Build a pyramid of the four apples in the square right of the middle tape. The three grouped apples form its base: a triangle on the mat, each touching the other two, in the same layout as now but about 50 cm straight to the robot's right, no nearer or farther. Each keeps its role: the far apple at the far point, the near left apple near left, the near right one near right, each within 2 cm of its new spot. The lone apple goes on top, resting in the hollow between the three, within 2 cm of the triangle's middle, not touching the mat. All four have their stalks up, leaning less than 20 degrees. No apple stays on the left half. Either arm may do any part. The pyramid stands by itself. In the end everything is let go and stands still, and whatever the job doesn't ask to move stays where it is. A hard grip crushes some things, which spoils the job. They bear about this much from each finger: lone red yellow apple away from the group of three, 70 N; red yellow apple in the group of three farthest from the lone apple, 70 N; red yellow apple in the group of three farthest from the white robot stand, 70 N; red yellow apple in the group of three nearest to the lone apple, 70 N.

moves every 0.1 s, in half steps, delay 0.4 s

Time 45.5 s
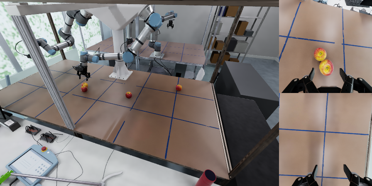C536 R202671621496600501403496522087 L338689576481596479404486523088

L518458496
L510480499
L506492501
L504498501
hold
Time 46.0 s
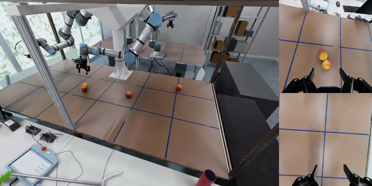C536 R202671621496600501403496522087 L342671574481596479404486523088

hold
hold
hold
hold
hold
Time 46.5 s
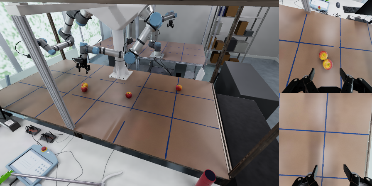C536 R202671621496600501403496522087 L343670574481596479404486523088

L506506497500502500500
L526522482499508496500
L557544462499516492500
L596568436498526488500
L639592408500536484500
L683610388499544480500
L725620373501554478500
L684592398502542482500
L711590393504548481500
